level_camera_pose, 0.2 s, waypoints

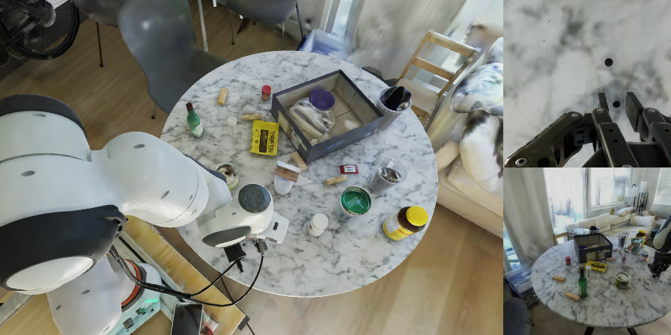R 8 915 219, 1 100 0, -39 0 92, 25. Camera 933, 0 89 45, 100 0 0
R502729305501600500461500592025

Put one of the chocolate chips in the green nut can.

R503731306500600500460500592025
